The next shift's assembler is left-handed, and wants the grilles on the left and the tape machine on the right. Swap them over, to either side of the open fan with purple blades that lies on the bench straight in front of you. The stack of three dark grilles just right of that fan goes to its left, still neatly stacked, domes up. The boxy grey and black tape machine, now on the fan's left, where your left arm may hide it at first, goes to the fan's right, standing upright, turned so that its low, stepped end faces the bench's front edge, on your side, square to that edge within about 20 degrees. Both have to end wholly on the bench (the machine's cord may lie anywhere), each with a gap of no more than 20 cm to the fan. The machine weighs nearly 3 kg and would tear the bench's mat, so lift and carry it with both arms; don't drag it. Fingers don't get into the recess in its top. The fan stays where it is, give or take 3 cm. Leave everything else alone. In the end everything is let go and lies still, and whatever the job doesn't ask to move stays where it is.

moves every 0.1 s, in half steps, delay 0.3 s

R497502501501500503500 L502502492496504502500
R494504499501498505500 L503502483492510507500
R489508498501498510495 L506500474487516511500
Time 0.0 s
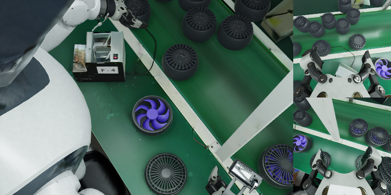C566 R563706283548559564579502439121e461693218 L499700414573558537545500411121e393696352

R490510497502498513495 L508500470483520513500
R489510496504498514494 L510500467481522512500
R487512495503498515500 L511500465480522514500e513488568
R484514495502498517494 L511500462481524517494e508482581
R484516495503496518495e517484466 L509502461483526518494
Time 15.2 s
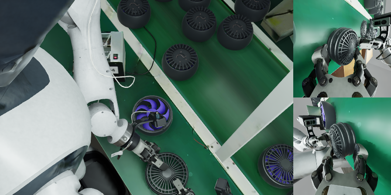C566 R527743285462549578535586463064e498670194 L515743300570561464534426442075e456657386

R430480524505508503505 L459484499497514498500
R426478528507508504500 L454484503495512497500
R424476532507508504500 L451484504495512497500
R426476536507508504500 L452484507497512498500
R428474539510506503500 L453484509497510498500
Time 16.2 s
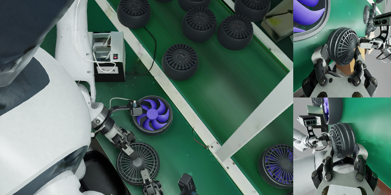C566 R503742293475550583530585458063e481666187 L493741309564561454525426437075e449650398

R448478562508492502500 L460488525497492498500
R451478564508488502500 L461490528497492498500
R452476567510486503500 L462490529495490497500
R456478567510486503500 L466490531495488497500
R456480567509484505500 L467492529496488500500
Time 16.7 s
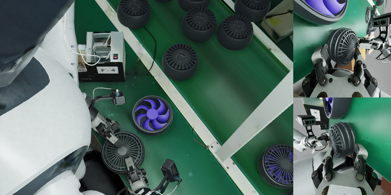C566 R491743302471550581532585459063e476672190 L481741319567561457527426438075e442649404

R461484563507484504500 L473494526497488498500
R466486559507484504500 L478496522495488497500
R470488547507486504500 L486498513495488497500
R477490540507488504500 L493498505496490495500
R480492530506492506500 L499500497496494495500
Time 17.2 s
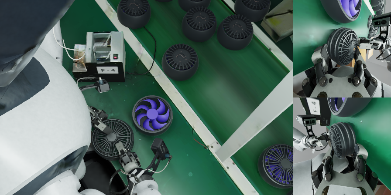C566 R483743315460550577537586464063e479681198 L471742330571561465535426442075e434650409

R481494524507494504500 L501502494496496495500
R483494518507494504500 L505502491
R487494514507496504500 L508500491
R491494511507500504500 L508500491
R492496507504500505500 L505504491
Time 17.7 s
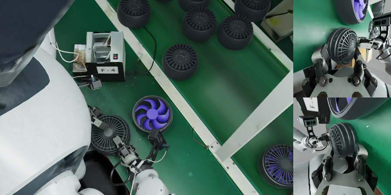C566 R482746319455550574539586466063e481686204 L468745333574561471539426445075e430653409

R495496504504500505500 L501502494
R499496502505500503500 L499502497
R503494499 L495502501
R506492497 L492502507
R510488492 L488498509
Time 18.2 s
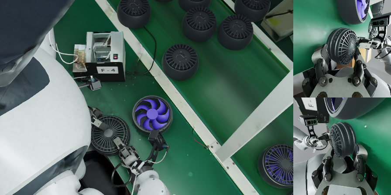C566 R481748319454548575539587468061e481686205 L467747333575559470538425447074e429655408

R512488491502500501514 L487494514
R514482492e496496495 L489488510
R513478494500500500495 L491484511
R509482501502502501487 L496490507
R503490502502500501491 L498496503
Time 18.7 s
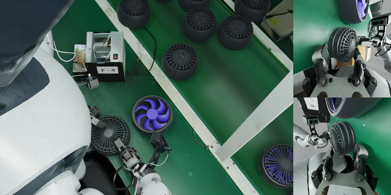C566 R483747317453547575538587469068e482686204 L465746335575559469537424447073e427654409

R502494501
R503494502
R503494502
R503494502
R503496502
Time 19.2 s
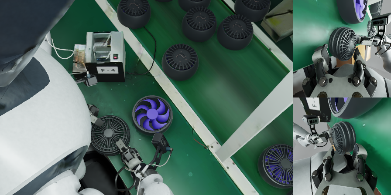C566 R484745316452547574538587469060e482685203 L464744336575559469537424447073e427652410

R501496503
hold
hold
hold
hold
R503480499501500498500 L506478506501508503500
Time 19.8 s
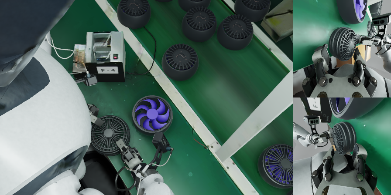C566 R484744317452546575537588470060e482685203 L464744336575558469537424447073e426650411

R505460499 L512456512502514504500
R512444503505492491500 L524430526505518503500
R520438509507484483500 L527414532505524503500
R522452518509484480500 L532418540506524501500
R519470523508486482500 L530432543508522498500
R513478521507486483500 L529438542508520498500
R507484516506490490500 L518460529507512500500
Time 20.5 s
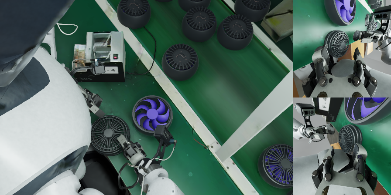C566 R487733318451547573546586476060e485683202 L468730340566562458531427439073e427630415

R505488519506490490500 L518464536509514496500
R506490525506486485500 L518462545509520496500
R510486531509486484500 L527458557513522494500
R505484540510484483505 L519462562517522491500
R501484547511482481505 L515466566518524490500
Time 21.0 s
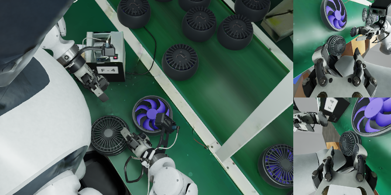C566 R490728323449549571558580486060e491685206 L472717348560564451519430431073e425607414

R501484542511486485500 L510474559514520492500
R498484547511486485500 L501476561514520492500
R492484558510482483500 L489474563515522490500
R492484553510486487500 L492478558514518492500
R489482558511486485500e507522560 L486484556514516492500
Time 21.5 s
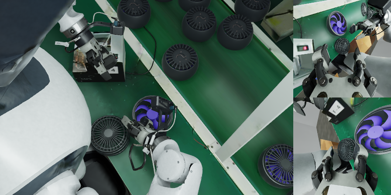C566 R491724332448552568571571501064e496690215 L475708362554565447499438422073e420592409

R485484565510482483500 L476486560516520488500
R483480562512484488500 L480490553514516492500
R484482560511486485500 L479496552515516490500
R481486565510484483500 L472500556518520490500
R479482560510484487500 L477502551514514492500
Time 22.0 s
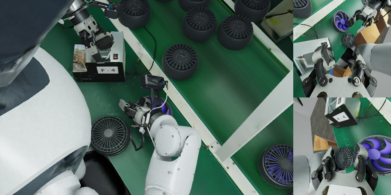C566 R489721345446554565578560516064e500695228 L471704375550568446480448417073e414587407

R482484559511484485505 L477506551516514488500
R481484565511482481505 L469512556520518486500
R480484553510484487500 L477512547515512490500
R480486553510484487500 L479516548515512490500
R482492559510482483500 L470522555519518488500
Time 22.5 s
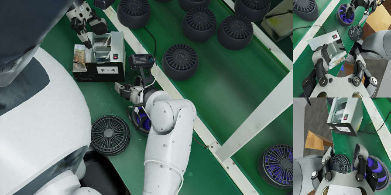C566 R485718359445556562583547531066e503696243 L464704387547571447462463415073e406587408

R480488551508486486500e518486552 L476520546515512490500
R484492539506488490500 L482522536511508493500
R488502532506488490500 L482524531511510493500
R489502531506490490500 L483524529510508494500
R489502523504492493500 L488518525507506495500
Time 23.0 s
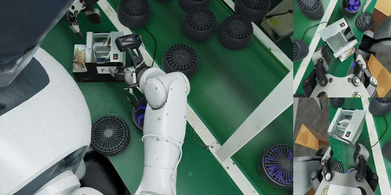C566 R480714374444558559582531547069e507694259 L457709400548574452446481418073e398592411

R491500516504496498500 L493512517506504497500
R493506512502498497500 L496512511
R493510508502496497500 L496514507503502499500
R493510508 L496514507
R496510507 L497512505501502498500
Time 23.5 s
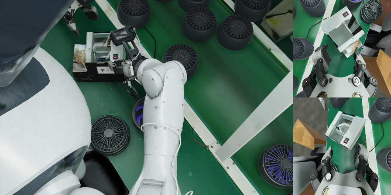C566 R479715379444560558581525553069e508692265 L454713406548575455440490420073e396596412

R494508506501498498500 L499512506501502498500
R494508506 L499512506503502499500
R494508506501496498500 L497512505
R495506504 L498508503
R496502502
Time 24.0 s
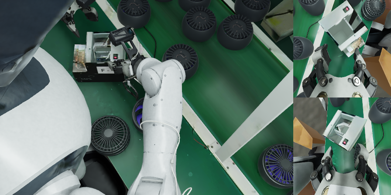C566 R478717381445560558581522554069e507692266 L453717408548575455439492421073e396599413

R496502500
R496502500
R496502500
R496502500
hold
Re525488496
Re551472495
R508504498e564462493
R508504498e565454496
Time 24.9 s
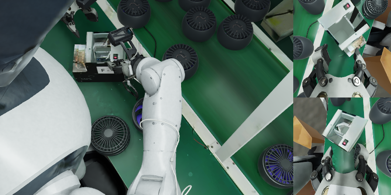C566 R478718382444560557580522556069e507692267 L453718408548576456439493421073e396600414

R505504499e568448498
R506506497e571440502
R508506498e570432504
R511506497e568426507
R513506498e563422511
